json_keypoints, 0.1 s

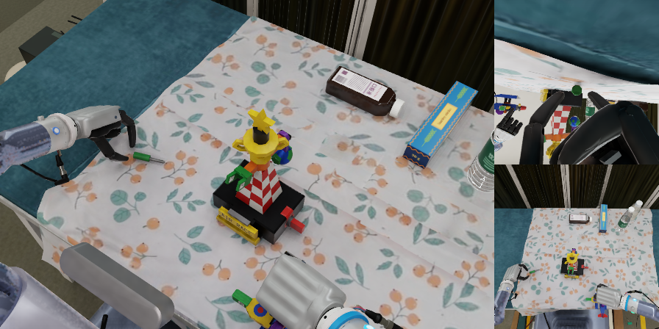R 258 -164 88, 0 -1 -100, 6 100 -1, 23, tips -36 73 128, -36 119 135, -33 84 80, -50 84 71, -68 90 65. L 374 272 19, 23 -80 -56, 93 35 -11, 27, tips 46 65 129, 50 116 135, 39 83 79, 54 84 68, 70 91 59. Camera 9 -247 822, 48 32 -82, 55 -83 0
{"right": {"points": [258.2, -163.0, 208.1, 256.3, -185.5, 88.3, 258.9, -142.3, 87.9], "thumb": [-36.1, 72.6, 127.6], "index": [-36.1, 118.6, 134.6], "middle": [-33.2, 83.8, 79.5], "ring": [-49.7, 84.2, 71.3], "little": [-67.7, 89.7, 64.5]}, "left": {"points": [345.7, 368.0, 86.0, 396.0, 280.8, 16.4, 351.9, 264.2, 21.6], "thumb": [46.1, 65.4, 129.1], "index": [50.0, 115.7, 134.9], "middle": [39.2, 83.1, 79.5], "ring": [53.9, 84.5, 68.4], "little": [69.9, 91.3, 58.9]}}

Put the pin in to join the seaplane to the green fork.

{"right": {"points": [258.2, -163.0, 208.0, 256.9, -173.8, 88.1, 258.2, -153.8, 87.9], "thumb": [-36.2, 72.3, 127.7], "index": [-36.1, 118.1, 134.5], "ring": [-49.8, 84.2, 71.3]}, "left": {"points": [349.7, 361.4, 83.0, 403.9, 275.5, 13.3, 352.7, 256.2, 19.0], "thumb": [46.1, 65.6, 129.1], "middle": [39.3, 83.1, 79.6]}}
